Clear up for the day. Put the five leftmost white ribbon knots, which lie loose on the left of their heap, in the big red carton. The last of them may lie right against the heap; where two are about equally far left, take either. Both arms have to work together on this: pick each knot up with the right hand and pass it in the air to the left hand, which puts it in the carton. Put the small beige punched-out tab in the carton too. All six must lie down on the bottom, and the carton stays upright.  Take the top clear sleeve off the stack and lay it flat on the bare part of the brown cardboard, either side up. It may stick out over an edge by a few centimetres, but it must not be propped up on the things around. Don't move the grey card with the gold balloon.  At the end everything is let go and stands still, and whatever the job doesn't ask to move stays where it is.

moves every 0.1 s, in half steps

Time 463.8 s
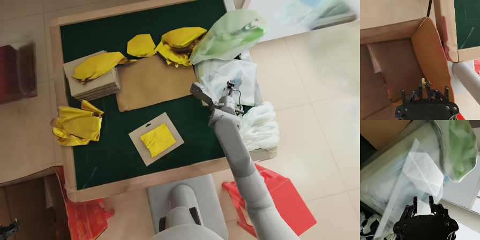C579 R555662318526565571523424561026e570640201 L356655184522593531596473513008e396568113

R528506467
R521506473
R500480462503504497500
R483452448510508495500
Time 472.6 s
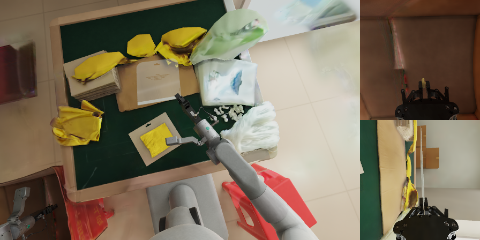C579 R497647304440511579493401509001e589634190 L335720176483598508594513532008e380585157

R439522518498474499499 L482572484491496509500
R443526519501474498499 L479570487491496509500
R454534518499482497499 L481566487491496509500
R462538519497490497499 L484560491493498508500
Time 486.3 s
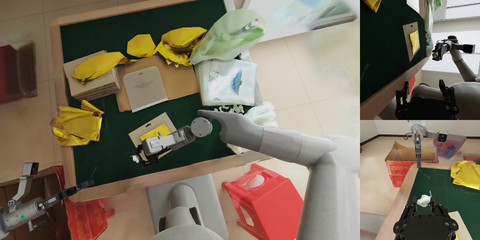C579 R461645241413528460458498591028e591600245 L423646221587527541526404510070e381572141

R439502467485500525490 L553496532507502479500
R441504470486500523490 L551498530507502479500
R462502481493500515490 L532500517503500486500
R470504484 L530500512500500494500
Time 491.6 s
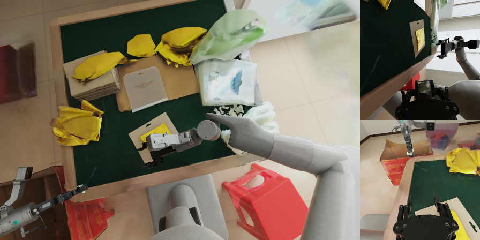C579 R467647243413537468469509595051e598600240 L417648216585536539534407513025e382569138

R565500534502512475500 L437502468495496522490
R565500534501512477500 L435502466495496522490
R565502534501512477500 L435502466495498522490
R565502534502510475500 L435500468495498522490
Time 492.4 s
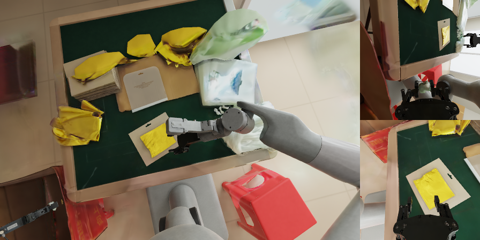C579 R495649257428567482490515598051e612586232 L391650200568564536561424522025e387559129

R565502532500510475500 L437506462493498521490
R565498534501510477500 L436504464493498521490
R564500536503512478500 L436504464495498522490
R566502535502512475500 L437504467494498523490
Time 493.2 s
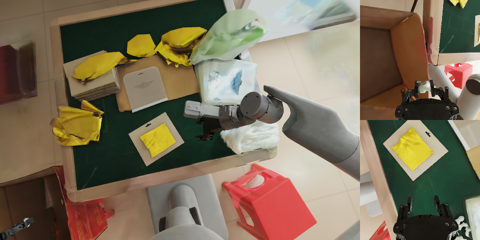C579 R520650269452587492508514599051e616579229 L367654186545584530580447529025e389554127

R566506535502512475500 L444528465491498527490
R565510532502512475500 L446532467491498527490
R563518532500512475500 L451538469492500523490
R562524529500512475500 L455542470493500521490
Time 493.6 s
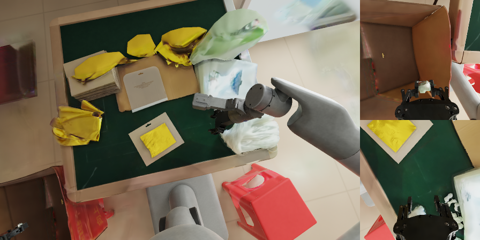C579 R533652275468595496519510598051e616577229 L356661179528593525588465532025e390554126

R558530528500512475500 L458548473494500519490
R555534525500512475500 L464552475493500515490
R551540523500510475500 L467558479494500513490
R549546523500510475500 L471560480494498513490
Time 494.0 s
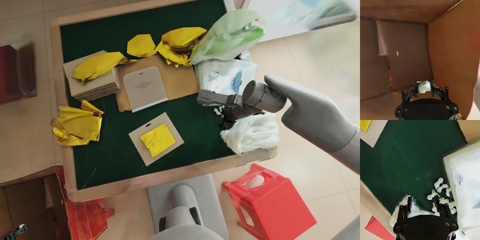C579 R546660282488599499529505596051e614578232 L347673173515597520592479534025e387557128

R544548519501510477500 L477562482494498513490
R540548518501510477500 L478564484494500513490
R523532506500506487500 L484568486494500511490
R510506508 L485570487494500511490
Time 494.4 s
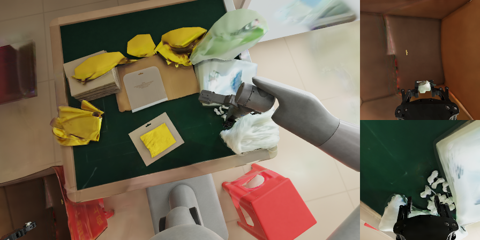C579 R552667284500600499534501594051e611577236 L343684170507598516593488535025e385562132

R501498503 L489570488494500511490
R502500501 L491570489494500511490
L491570489492500510490
L493570489492500510490
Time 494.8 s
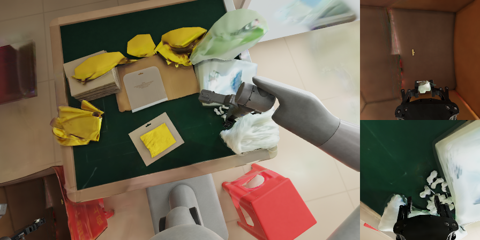C579 R552667284500600500534500594051e611577236 L340698168498599512594497535025e382569138

L492570491495500509490
Re496486505 L493572489495500509490
Re496484507 L490572486494500511490
R503498505 L492570487494500511490
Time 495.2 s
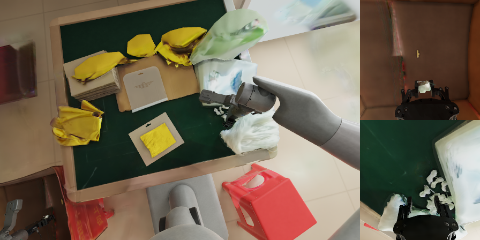C579 R553667285500600500534500594051e611575237 L338714166490599509593506535025e380580146

L492570487492500510490
R499502496 L493572489492500510490
L492572491494500511490
L491570489494502511490e520574517
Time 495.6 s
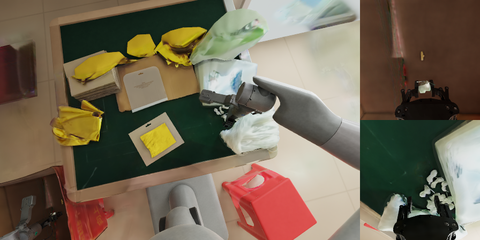C579 R553667284500600500535500594051e611575237 L335728164482598504593515534025e382592153

L492568487494502511490e525576515
Re496486507 L494568485494498511490
Re496484507 L494556492495498509490
R501498504 L495544496497500508490
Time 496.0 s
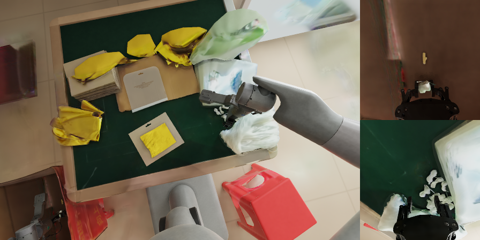C579 R553667285500600500534500594051e611573237 L334740162476597501591523534025e387606156

L494522498499500504528
R499502496 L500508500500500500528
L497500501500498500523
L501500503500498500507
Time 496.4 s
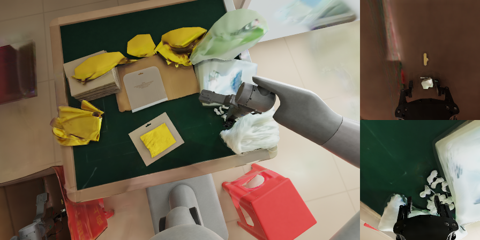C579 R553667284500600500535500594051e611573237 L334742161475597500591524533051e389609157

hold
L501500504
hold
L497472501
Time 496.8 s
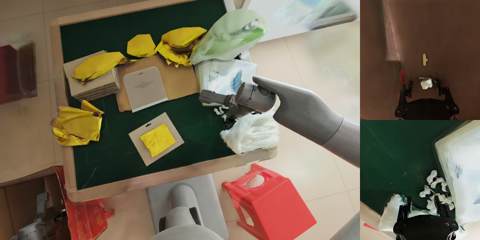C579 R553667284500600500535500594051e611573237 L334742162475597500591524534051e388608157

L501448503
L497458501
L507468504501502496500
Re496486507 L513468504502502494500
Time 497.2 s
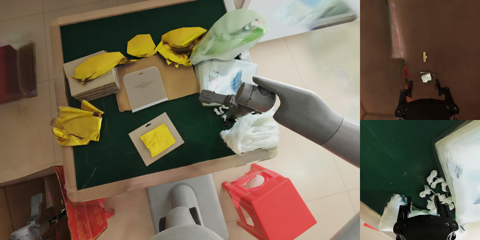C579 R553667284500600500535500594051e611573237 L335735163476597501591523534051e384599154

Re496484507 L506464502503500497500
R503498505 L508472503501500496500
L508478503501500496500
L505482504
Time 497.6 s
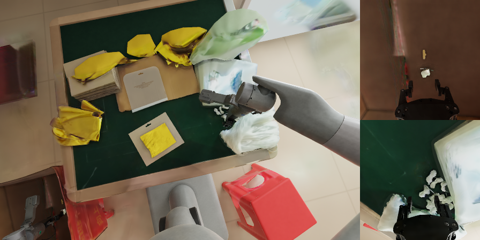C579 R553667284500600500534500594051e610571238 L336728163478598502592520534051e382592151

L505484504501500496500
L503486503
Re494484506 L503486503
Re493482508 L505488504501502498500
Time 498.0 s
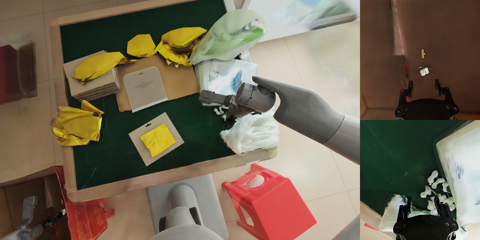C579 R553667284499600500535500594051e610570238 L337725163480598503592518534051e381589150

R503498503 L503490503
L502494501
hold
hold
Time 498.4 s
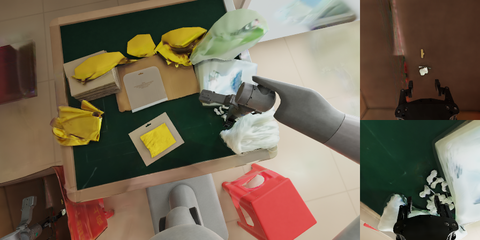C579 R553667284500600500534500594051e610569239 L337724164480598503592517534051e381588149

hold
hold
hold
hold
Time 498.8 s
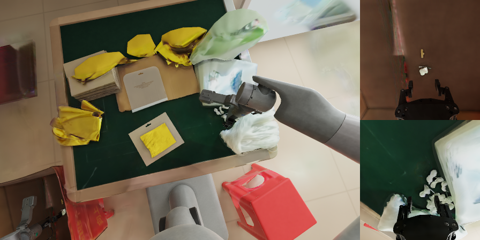C579 R553667284500600500535500594051e610569239 L337724164480598503592517534051e381588149

R497504501500512500488
R494510504500526500488
R497510501499518497492
R500512500498510499500
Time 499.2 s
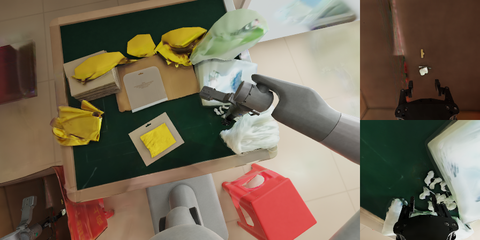C579 R552668285500600500545500589039e609571239 L337724164480598503592517534051e381588149

R497512501500512500500
R500510500500510500500e493490508
R503510499
R503510503
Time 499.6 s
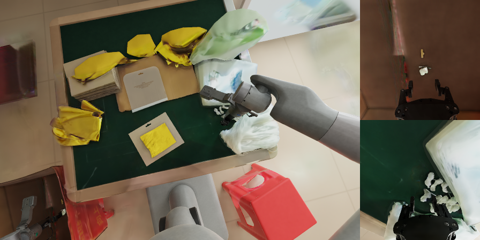C579 R552670285500600500550500587039e608570240 L337724164480598503592517534051e381588149

R501510503
R501512498
R503514499e490484511
R503512499e487480513
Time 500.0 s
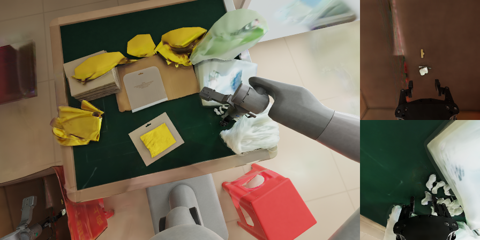C579 R552673285499600499550501587039e607570241 L337724164480598503592517534051e381588149

R504506506
R501508503
R500510500
R503512499e489488509
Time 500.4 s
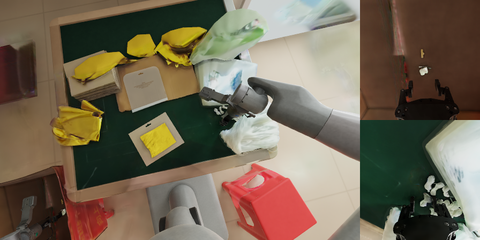C579 R552674285499600500550500587039e606568242 L337724164480598503592517534051e381588149

R503512499e488484511
R503508503
R501508503
R502510501
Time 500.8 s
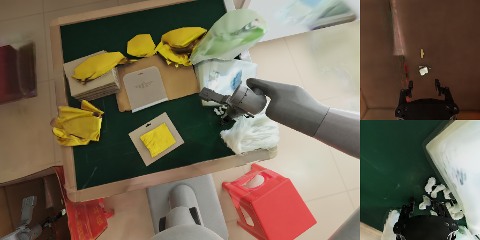C579 R552676285500600500550500587039e605567243 L337724164480598503592517534051e381588149

R503512499
R500500500
hold
R501500498
hold
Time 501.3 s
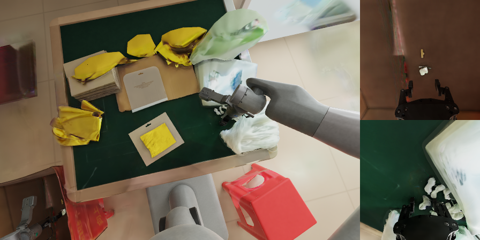C579 R551676285500600500550500587039e605567244 L337724164480598503592517534051e381587149

R501500498500500500461 L505480504501500496500
R502498501500500500461 L513460506503500492500
R502498501500500500473 L515442511505500491500
R503498499500500500479 L518434515506500489500
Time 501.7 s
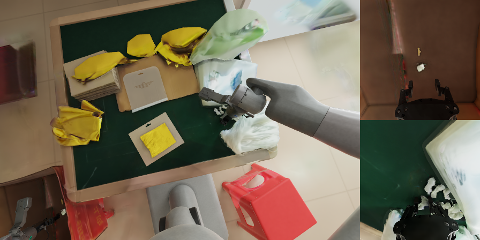C579 R551676286500600500550500587022e605567243 L339718164485599504593513534051e380581146

R503500499500500500479e492482506 L515442513508498490500
R500500500500500500479e491480508 L515442513508498490500
R501496504 L522436511506500489500
L516436514505500491500
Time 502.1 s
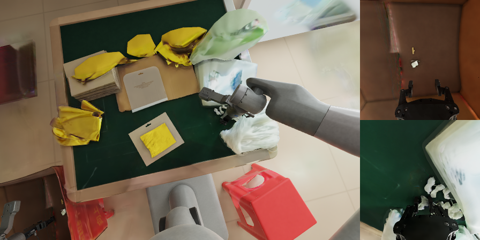C579 R552675286500600500550500587022e604565244 L343704167493599508594504535051e382570139

R501496498 L518436515506500489500
R501490498 L520432515506500487500
R500488500 L515436513506498489500
R500480500 L516436514506498489500
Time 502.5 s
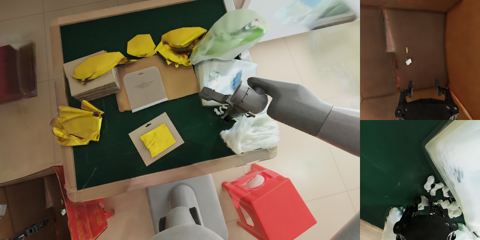C579 R552674285500600500550500587022e605564243 L347691169501599512593494535051e384561134

R498472499 L520434515506500489500
R497470501 L516438514507500492500
R496458501 L520426515508500488500
R494444498 L527412515508500484500
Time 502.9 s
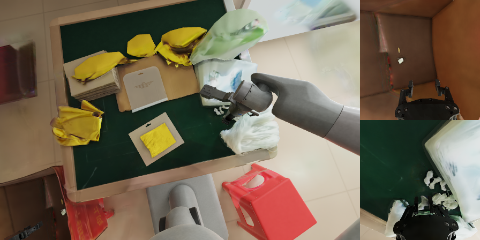C579 R552668285500600500550500587022e606562242 L352679172509598515593486535051e388555129

R488440498 L522404518507500485500e524448485
R485446495 L523408518509500486500e525452487
R487464494e497472497 L518436510506500489500
R489480496e494472500 L509464505
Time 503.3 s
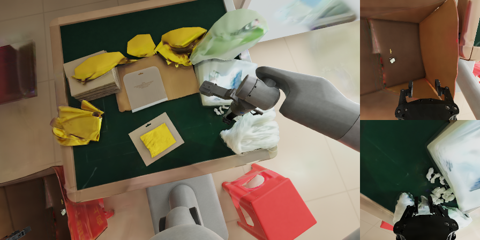C579 R550658284500600500550500587022e607558240 L356661175519596521591475534051e392546126

R494488498 L508478503501500496500
R494490498 L508482503
R495492496 L504486501
R494494498 L506488502501500496500
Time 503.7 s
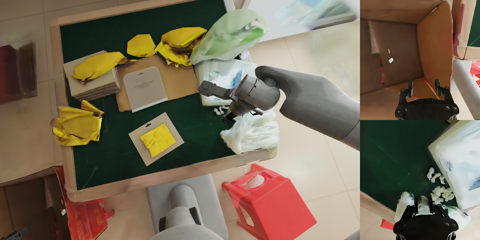C579 R549656283500600500550500587022e607556240 L357657176520596521590473534051e393545125

R494494498 L506488502
R495494496e493480502 L502488501
R495494496e493480502 L502490501
R499496502 L504496501
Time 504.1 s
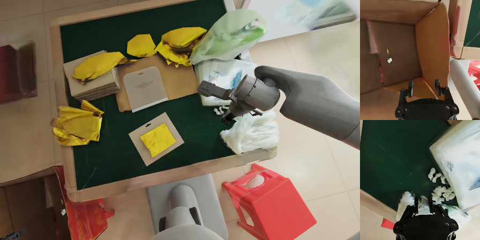C579 R548655283500600500550500587022e606555240 L358655176521595522590472534051e394544125

hold
hold
hold
hold
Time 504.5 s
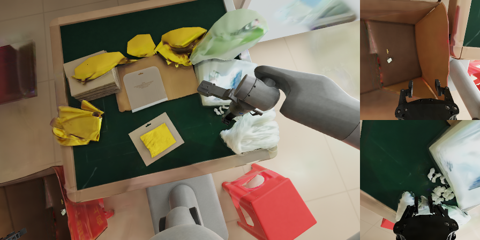C579 R548655283500600500550500587022e606554240 L358655176521595522590472534051e394544125

hold
hold
hold
hold
